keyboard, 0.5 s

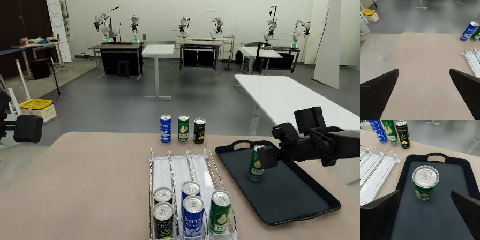R 310 413 542, -26 67 70, 94 0 35, 86. L -403 279 437, -1 65 76, 100 0 2, 86. Camera 552, 1 47 88, 100 -2 0

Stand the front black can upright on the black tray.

R> d1 r2 s2 L> d3 f1 w1
